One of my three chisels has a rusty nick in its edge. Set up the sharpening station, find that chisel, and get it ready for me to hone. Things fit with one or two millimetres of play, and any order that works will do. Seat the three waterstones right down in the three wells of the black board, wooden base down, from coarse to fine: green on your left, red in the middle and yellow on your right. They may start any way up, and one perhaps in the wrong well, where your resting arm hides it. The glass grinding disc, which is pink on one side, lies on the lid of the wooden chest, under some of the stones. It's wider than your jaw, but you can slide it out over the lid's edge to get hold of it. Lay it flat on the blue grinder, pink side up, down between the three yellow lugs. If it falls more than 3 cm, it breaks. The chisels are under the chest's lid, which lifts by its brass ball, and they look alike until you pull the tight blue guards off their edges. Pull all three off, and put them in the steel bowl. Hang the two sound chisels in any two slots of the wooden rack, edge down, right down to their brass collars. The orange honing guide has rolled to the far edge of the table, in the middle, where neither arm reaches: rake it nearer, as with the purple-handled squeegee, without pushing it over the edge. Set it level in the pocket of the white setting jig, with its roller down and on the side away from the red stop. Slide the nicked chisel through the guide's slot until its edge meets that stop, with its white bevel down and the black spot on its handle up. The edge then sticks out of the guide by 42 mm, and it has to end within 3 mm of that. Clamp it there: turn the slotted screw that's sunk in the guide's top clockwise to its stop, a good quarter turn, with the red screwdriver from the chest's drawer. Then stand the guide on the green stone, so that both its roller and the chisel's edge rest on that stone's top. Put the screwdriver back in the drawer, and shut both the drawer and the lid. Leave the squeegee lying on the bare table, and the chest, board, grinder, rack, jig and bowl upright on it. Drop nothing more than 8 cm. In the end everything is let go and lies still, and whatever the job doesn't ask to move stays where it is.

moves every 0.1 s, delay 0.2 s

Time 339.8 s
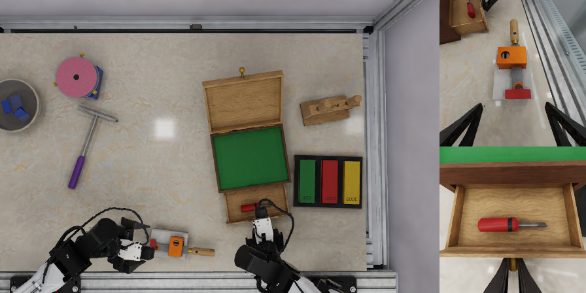C588 R532807211491581558599500516013 L452798198569572491488499401095

R504502496
R504502497
R503502499
R502502499
R502502499
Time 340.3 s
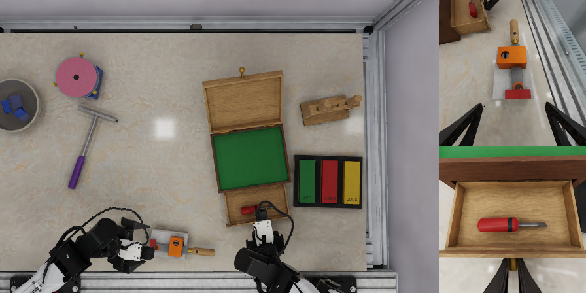C588 R532807210491581557599500516013 L452798198569572491488499401095

R502502500
R502502500
R502502499
R502501500
R502501499
R502501500
R502501499
R502501499
R502501500
R502501499
R502501500
R502501500
R501501500
hold
R501501499500500499523
R501501499500501499523
R501501499500500499521
R493496504502499502500
R490493506503499503500
R491494505503499503500
R491494505503499503500
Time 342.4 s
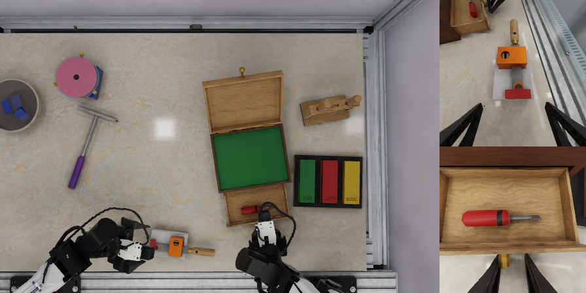C588 R535809208496583555599496514035 L452798198569572491488499401095

R491473506503498503500
R491452506502498503500
R493446507499493500500
R500454505495488496500
R510477501490483488500
R514492498487479484500
R510495497486475485500
